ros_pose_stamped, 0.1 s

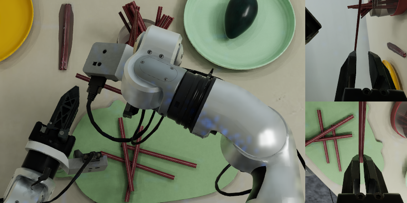R 311 0 99, 2 9 -100, 95 -32 -1, 5. L 317 111 104, 93 -36 -1, 7 21 -98, 18. Camera 26 -20 833, 36 2 -93, 0 -100 -2
right_pose: {position: {x: 0.3105, y: 0.0002, z: 0.0987}, orientation: {x: -0.811, y: -0.584, z: -0.033, w: 0.030}}
right_gripper: {position: 0.0052}
left_pose: {position: {x: 0.3165, y: 0.1106, z: 0.1040}, orientation: {x: -0.337, y: 0.627, z: -0.531, w: 0.459}}
left_gripper: {position: 0.0182}

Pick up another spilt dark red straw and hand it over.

right_pose: {position: {x: 0.3074, y: 0.0040, z: 0.1026}, orientation: {x: -0.827, y: -0.561, z: -0.032, w: 0.035}}
right_gripper: {position: 0.0000}
left_pose: {position: {x: 0.3060, y: 0.0750, z: 0.1040}, orientation: {x: -0.337, y: 0.628, z: -0.531, w: 0.459}}
left_gripper: {position: 0.0195}
